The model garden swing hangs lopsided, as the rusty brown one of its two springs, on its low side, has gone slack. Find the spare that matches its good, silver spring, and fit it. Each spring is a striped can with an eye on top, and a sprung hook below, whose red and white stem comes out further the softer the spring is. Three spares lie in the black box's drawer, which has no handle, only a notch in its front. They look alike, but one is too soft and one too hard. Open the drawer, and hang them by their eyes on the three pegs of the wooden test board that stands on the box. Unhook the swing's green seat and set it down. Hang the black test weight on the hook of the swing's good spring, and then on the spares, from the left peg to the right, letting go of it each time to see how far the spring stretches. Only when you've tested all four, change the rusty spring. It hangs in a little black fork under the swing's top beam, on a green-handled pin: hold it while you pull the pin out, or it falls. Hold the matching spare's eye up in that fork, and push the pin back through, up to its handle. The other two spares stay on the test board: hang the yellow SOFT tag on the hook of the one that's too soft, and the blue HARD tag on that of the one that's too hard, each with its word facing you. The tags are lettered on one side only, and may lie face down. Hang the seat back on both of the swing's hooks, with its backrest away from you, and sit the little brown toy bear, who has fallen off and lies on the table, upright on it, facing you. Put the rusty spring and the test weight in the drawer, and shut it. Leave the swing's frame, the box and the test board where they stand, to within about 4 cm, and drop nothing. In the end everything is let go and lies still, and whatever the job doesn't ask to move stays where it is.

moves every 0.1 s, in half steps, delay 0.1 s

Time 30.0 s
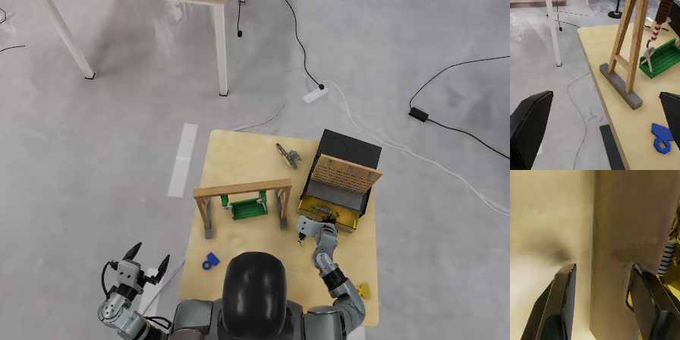C566 R566766319518584551529446579035e570728254 L438725291539528587592496460082e453733227

R495500472500496498500
R492500467
R492500471
R491498473500496498500
R491498471
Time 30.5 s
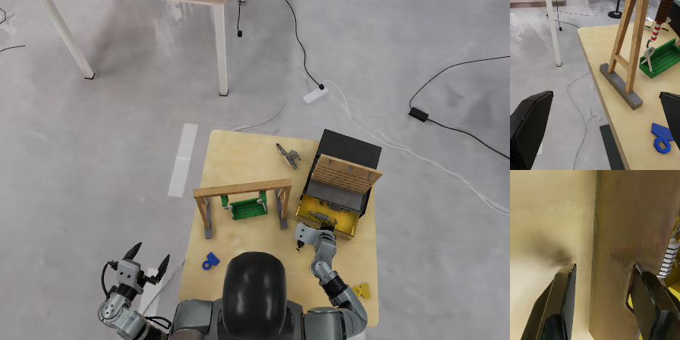C566 R564766313517584551527446580035e571729250 L438725291539528587592496460082e453733227

R490498467500496498500
R491500471
R492498471500496498500
R492498471
R490500467500496498500
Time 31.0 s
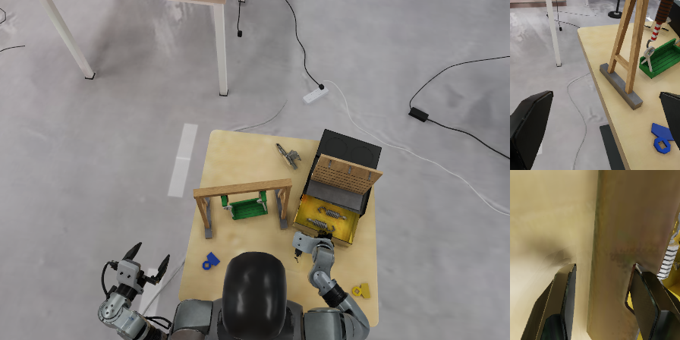C566 R562766307515584551525446581035e571729245 L438725291539528587592496460082e453733227

R492500471
R491500471500496498500
R490500469
R489500465500494498500
R493500473
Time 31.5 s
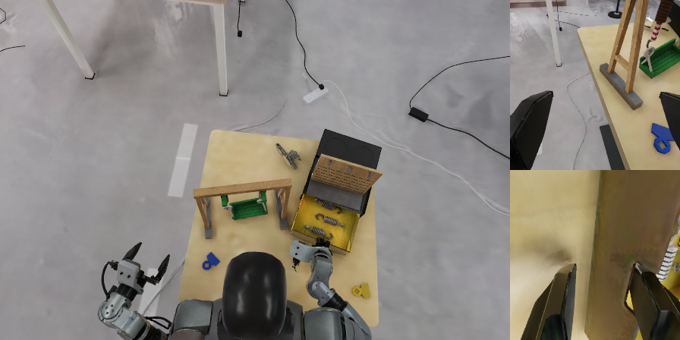C566 R559766301514584552523446581035e571728240 L438725291539528587592496460082e453733227

R493500473
R493500473
R493500475
R496496480
R497494482500498500500
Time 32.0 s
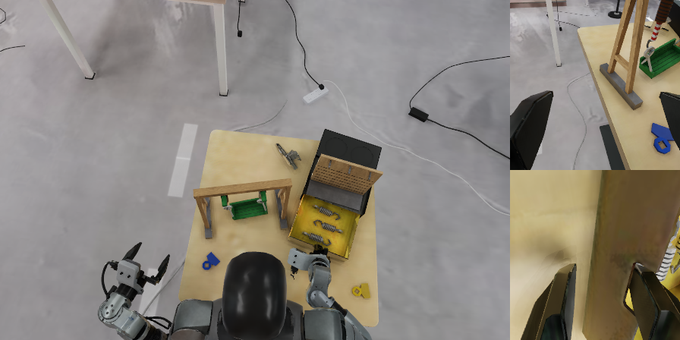C566 R557766296514584552521446582035e572727236 L438725291539528587592496460082e453733227

R497486482502492500500
R499480484506486497500
R499474484510476498500
R497472484512470500500
R494478489509474502500
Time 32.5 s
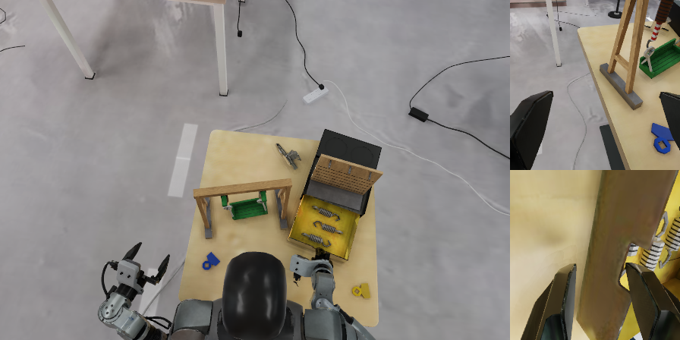C566 R558762293510582557512442581035e575723231 L438725291539528587592496460082e453733227

R493476493511474504500
R496474491513470502500
R498478488511474502500
R493480495509480504500e507464472
R494488499505490503500e497488482
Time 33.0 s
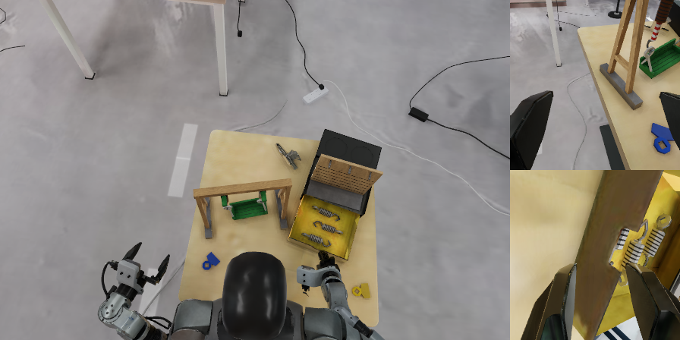C566 R559757291498577564496436577035e582710225 L438725291539528587592496460082e453733227

R496494499
hold
R499502494
R499502494
R499502494
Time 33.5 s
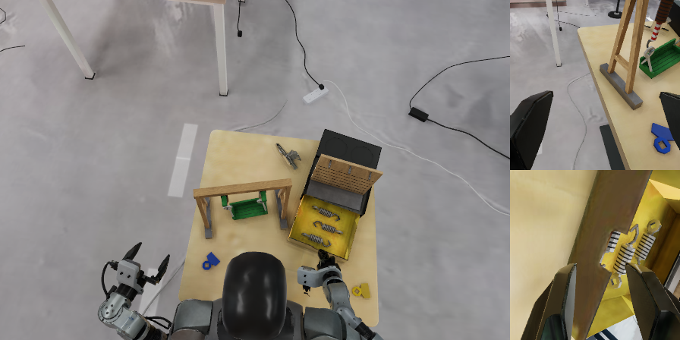C566 R559756291496576565494434575035e581709223 L438725291539528587592496460082e453733227

R501502494
R501502494
R499502496
R499504494
R499504494
R499504492
R501504494
R495500495498498502500e495502493
R484488503501496506500e481520483
R481474506501496508500e462538473
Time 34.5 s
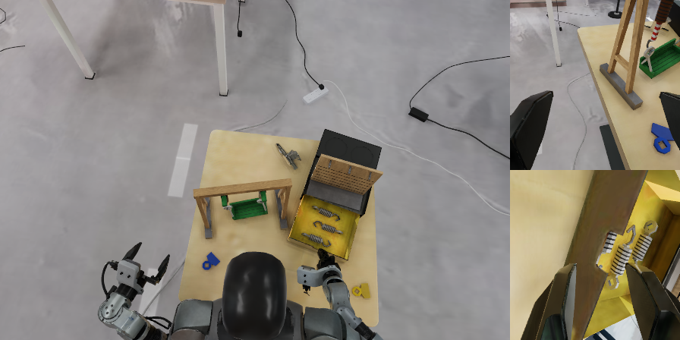C566 R558756292494575566495434575035e580711222 L438725291539528587592496460082e453733227

R489464504503496504500e447550467
R506464497499498494500e439548469
R520476486495500487500e442538474
R523488481493500487500e458524481
R514496487496498491500e480508490
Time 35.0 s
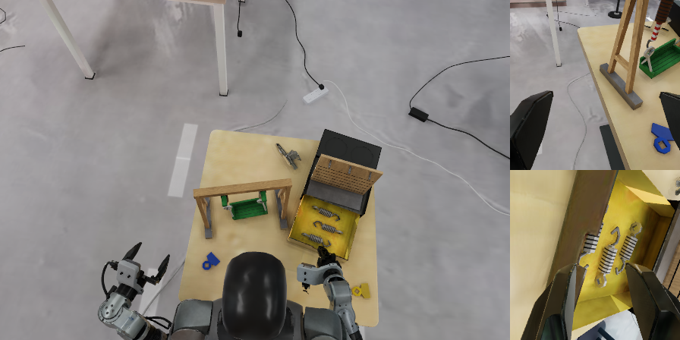C566 R557749292493574566497433574035e569720217 L438725291539528587592496460082e453733227

R504500491497498494500
R499504492
R499504492
R499504492
R499504492
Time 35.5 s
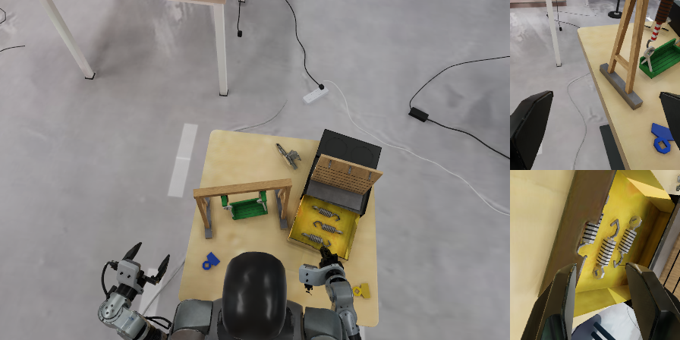C566 R559748292495575566494434574035e567722217 L438725291539528587592496460082e453733227

R499504494
R499504494
R497504494
R497506493
R497506493
R497506493
R497504494
R497504494
R495504495496500503500e502498500
R486504503495496507500e510500508
R476502511496492513500e520500521
R465502519494488522500e529500535
R459504520490486524500e537498546
R453502523485486527500e542494559
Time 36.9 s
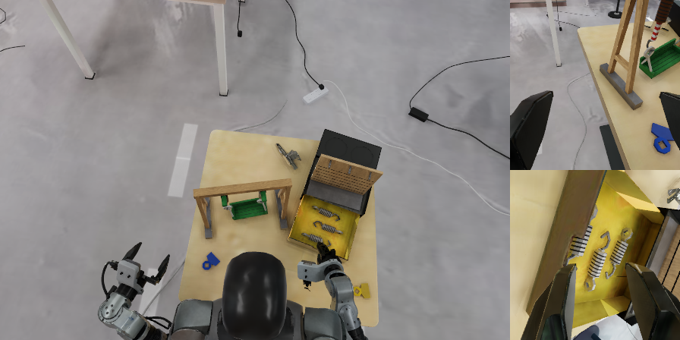C566 R555747296487574566494433574035e571722222 L438725291539528587592496460082e453733227

R455504521479486526500e545488567
R461506518472488524500e545478575
R470508512467490518500e543468577
R481508508464494513500e539458576
R495506505461500507500e534448573
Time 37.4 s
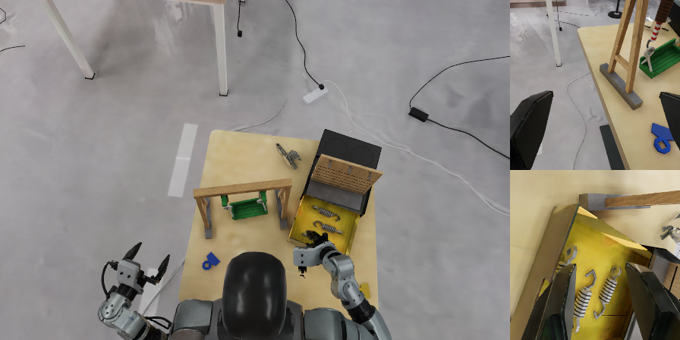C566 R546744303469578555494441581035e581717238 L438725291539528587592496460082e453733227

R511502502458508502500e529438568
R524498498457516498500e524432561
R535492493458522496500e517428548
R543486492462528493500e511428537
R547480489466532492500e507430525
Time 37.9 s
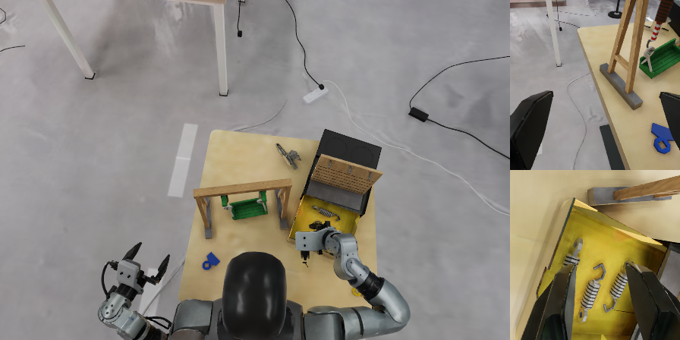C566 R549740305473590535499463593035e587703253 L438725291539528587592496460082e453733227

R548476487470534493500e505436515
R546476485475534497500e501444506
R538478487481532497500e500456500
R529480491486526499500e500466498
R521488492490518500500e500480498
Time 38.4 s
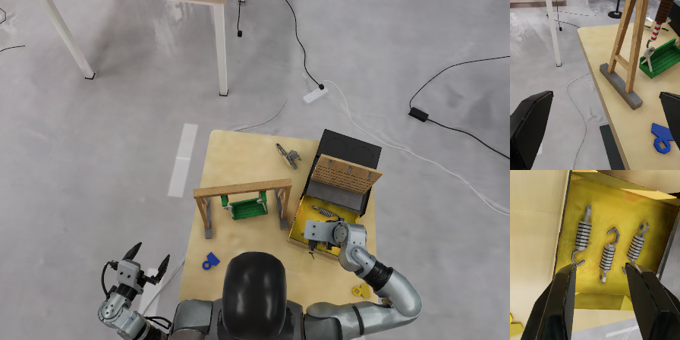C566 R557733303484596524517478596035e588690257 L438725291539528587592496460082e453733227

R515496495494512501500e501490496
R510498500498508500500
R509494504
R509494506
R509496504
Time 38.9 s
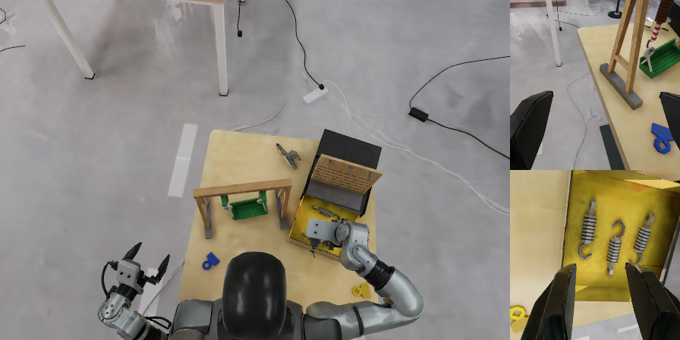C566 R558732302485596522521482596035e588688257 L438725291539528587592496460082e453733227

R509498504
R507498503
R507496503
R507496503
R507496505
R507496505
R507496503
R507498503
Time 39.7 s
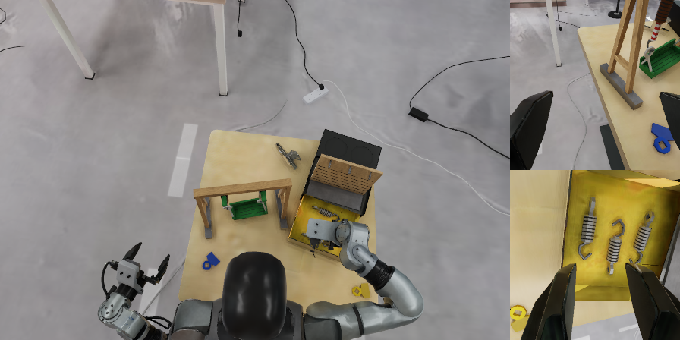C566 R558732302485597522522482596035e588688257 L438725291539528587592496460082e453733227

R507496503
R507496505
R507496505
R507502507500504502500e500502500
R508520511495510505500e498512509
R507544515489518506500e496524521
R509570517482522503500e490534532
R515586513477524498500e485538537
R518594507474520493500e481538540
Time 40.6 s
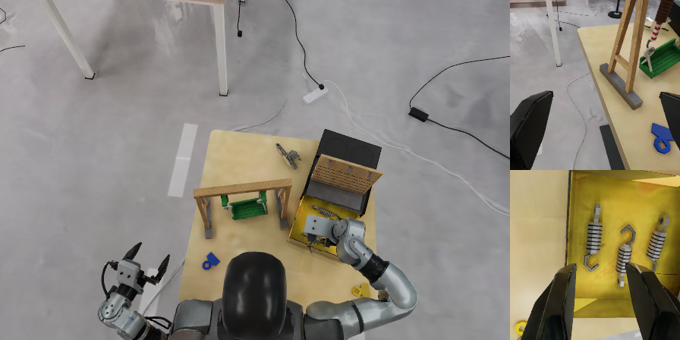C566 R557741303482597515529491595035e586693261 L438725291539528587592496460082e453733227

R519588503477516486500e479534539
R518574501481512483500e480526532
R518548499489508486500e486516521
R518522501496506491500e494506509
R513504504499504494500
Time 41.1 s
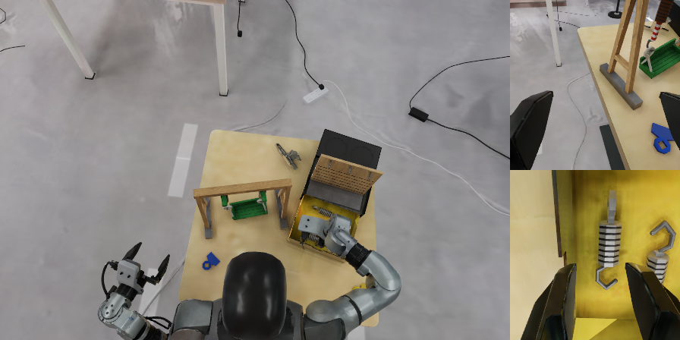C566 R558757303489599501536503593035e582700268 L438725291539528587592496460082e453733227

R509500506
R507498507
R507498507
R505496507
R505496507
R507496507
R507496507
R505496507
R505496507
R507496507
R507496507
R505496507
R507496507
R507496507
R507496507
R507496507
R507496507
R505496507
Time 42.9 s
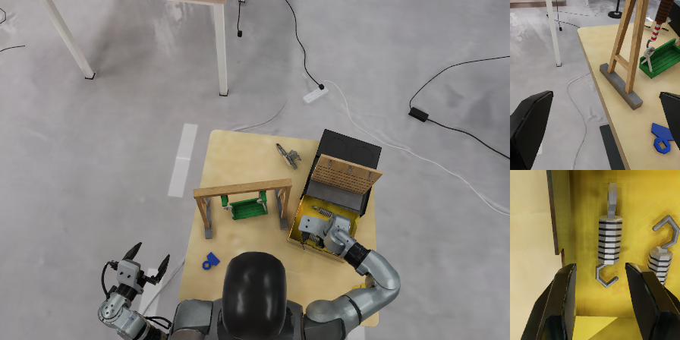C566 R559758303491600500537503593035e582700269 L438725291539528587592496460082e453733227

R503496506
R503496504
R501498504
R500498502
R501504504
R501510506
R501520508
R503530506
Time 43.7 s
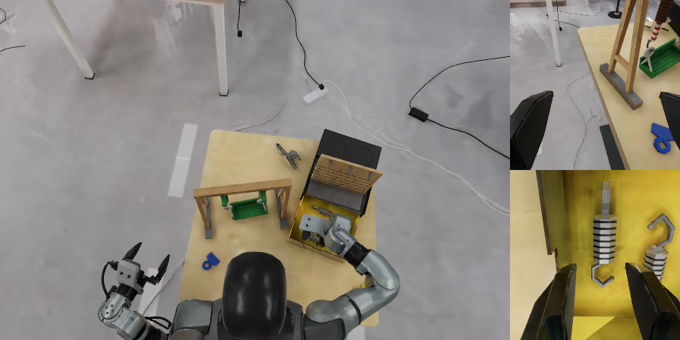C566 R559758304491600501537503593035e582700269 L438725291539528587592496460082e453733227

R503526504
R503526504500498500500
R501530506
R500530502
R500524502
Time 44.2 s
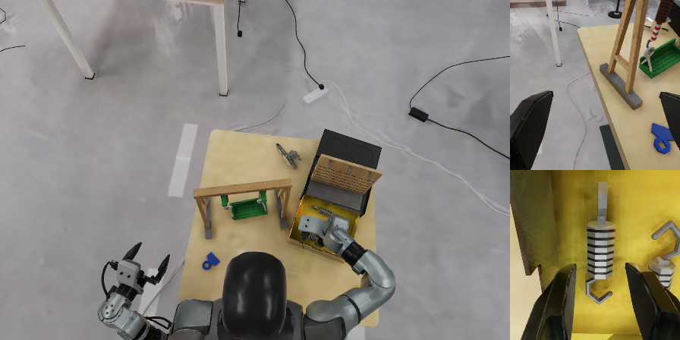C566 R559764305491600501537503593035e581703269 L438725291539528587592496460082e453733227

R500516500
R498512500
R500510498
R500508498
R500506498
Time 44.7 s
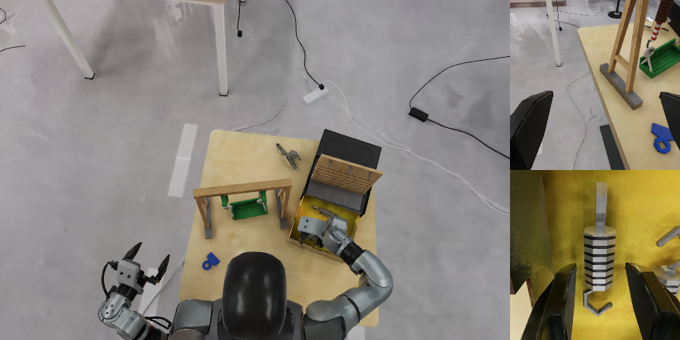C566 R559767305491600501537503593035e580705269 L438725291539528587592496460082e453733227

R498504498
R500504498500500500465
R500504498500500500465
R500502498500500500480
R500502498500500500481
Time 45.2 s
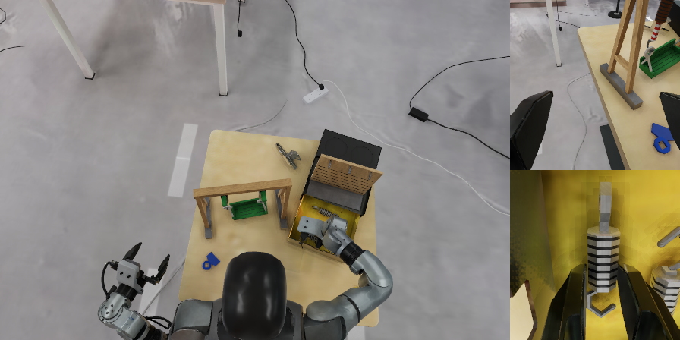C566 R559767305491600501537502593020e580705269 L438725291539528587592496460082e453733227

R500502498500500500481
R500498498
R498496498500500502490
R498484498501500508490
R498474500504500511490
R496466501505500515490
R490464500505498517490
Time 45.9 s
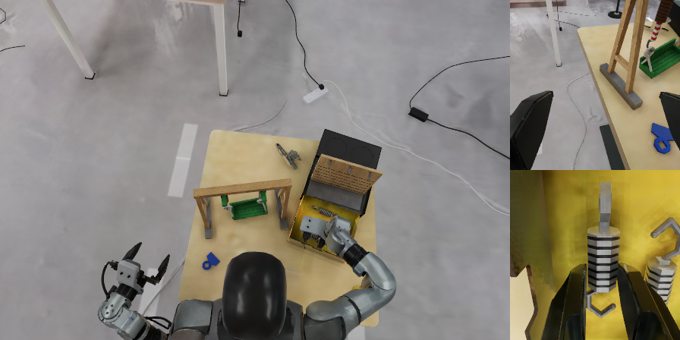C566 R560765305488599503537501593020e582704268 L438725291539528587592496460082e453733227

R490466502505498517490
R490466502503498516490
R492464501503500514490
R492464500503500514490
R492464500504500511490
